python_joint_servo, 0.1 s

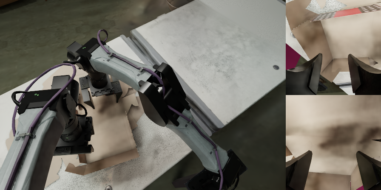R joints 20 147 135 -76 -3 34, 435 -40 39, 2 7 -100, -25 -97 -7, 86. L joints -26 110 91 -76 -7 -89, 300 67 114, -1 14 -99, 89 -45 -7, 50. Camera 99 -1 685, 39 -25 -89, -54 -84 0
right.servo_j([0.348, 2.567, 2.356, -1.324, -0.060, 0.601])
right.gripper.move(0.086)
left.servo_j([-0.453, 1.912, 1.592, -1.320, -0.121, -1.557])
left.gripper.move(0.050)

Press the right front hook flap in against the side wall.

right.servo_j([0.367, 2.624, 2.389, -1.350, -0.003, 0.634])
right.gripper.move(0.087)
left.servo_j([-0.443, 1.865, 1.622, -1.347, -0.066, -1.570])
left.gripper.move(0.052)
